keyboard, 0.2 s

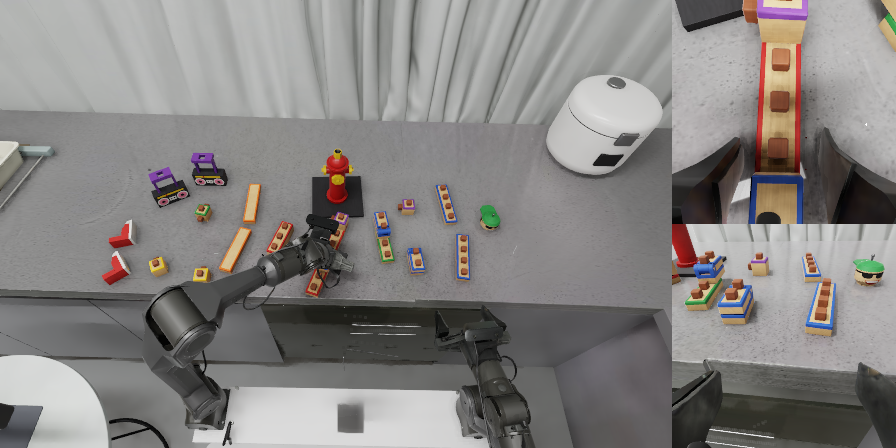R 285 838 313, -12 31 94, 99 2 12, 100. L -16 849 466, 19 86 47, 93 0 -37, 58. Camera 870, 0 83 55, 100 0 0

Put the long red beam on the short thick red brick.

L> d2 x5
